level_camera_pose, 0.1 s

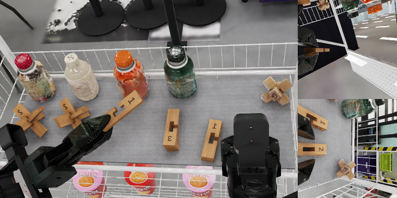R 61 698 395, 9 57 82, 99 0 -10, 41. L -189 570 385, 85 -37 36, -23 -90 -38, 8. Camera 733, -16 79 59, 98 19 0
R515674349509557582599500490041 L453642346585463536477410462008

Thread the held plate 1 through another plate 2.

R515675348509557582599500490000 L453642346585463537477410462000
